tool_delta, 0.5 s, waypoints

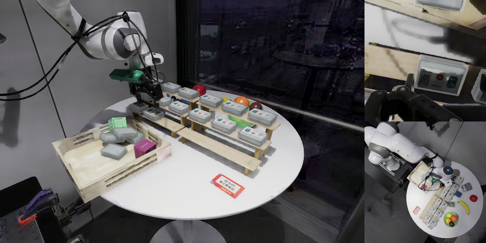R -143 353 765, 8 100 5, -85 4 53, 83. Camera 453, -1 49 87, 100 1 0

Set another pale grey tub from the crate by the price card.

R555512458501540403501
